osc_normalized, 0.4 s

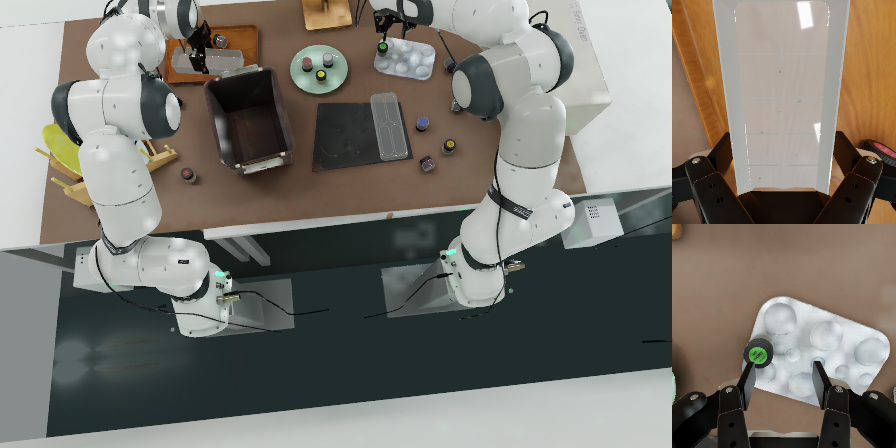R 676 -252 77, 0 0 -100, 2 -100 0, 56. L 694 344 22, 0 0 -100, 98 -19 0, 87. Camera -209 7 1086, 28 -2 -96, -10 -99 -1

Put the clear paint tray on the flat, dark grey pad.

[0.000, 0.000, -0.002, 0.000, 0.000, 0.000, -0.29, 0.001, -0.001, 0.002, 0.000, 0.000, 0.000, -0.02]
